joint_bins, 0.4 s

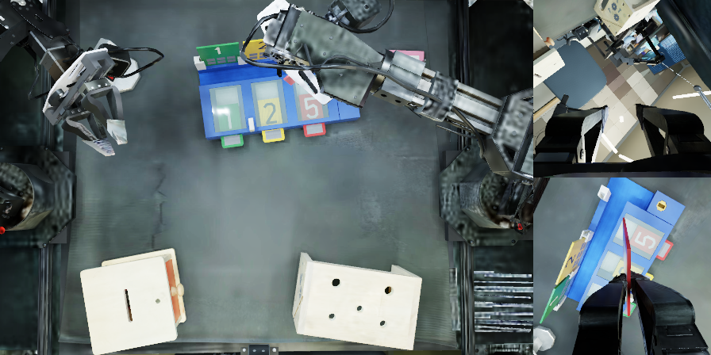R joints -22 21 -25 -13 99 121, 207 -72 216, 18 -18 -97, -81 -59 -4, 3. L joints 62 -4 37 -69 105 -12, 76 209 262, -79 -60 -12, 40 -66 63, 28. Camera -1 1 853, 5 -2 -100, 0 -100 2

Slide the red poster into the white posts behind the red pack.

96 129 127 152 117 151 0 128 128 128 128 128 128 114
